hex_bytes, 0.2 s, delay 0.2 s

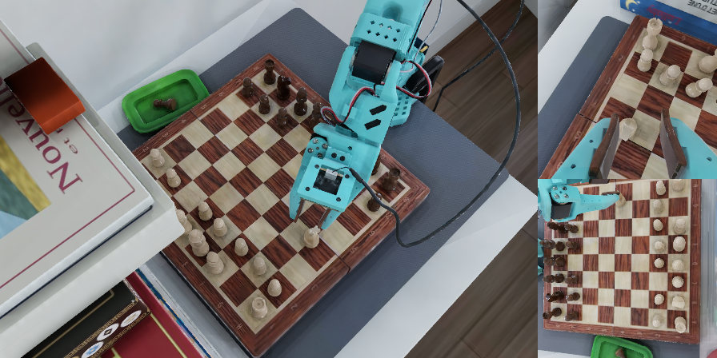R 36 471 191, -30 65 -70, -93 -2 38, 19. Camera 573, 0 90 44, 100 0 0

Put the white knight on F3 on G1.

8058068048017D87FFD49
